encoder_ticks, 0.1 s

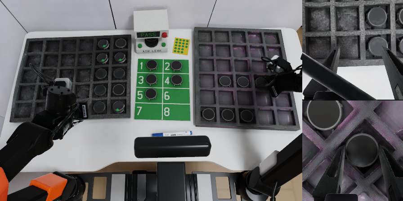R joints -24 110 -67 29 31 -61, 355 -400 31, 41 36 -83, 65 -76 -1, 46. L joints -21 71 -43 19 14 -16, 259 272 124, 64 -1 -77, -1 -100 0, 59. Camera 9 25 790, 35 1 -94, -2 -100 -2
1774,3301,1281,2380,2397,1351,46,1810,2857,1558,2268,2202,1871,59

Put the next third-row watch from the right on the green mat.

1780,3284,1234,2440,2396,1356,34,1810,2857,1558,2268,2202,1871,60
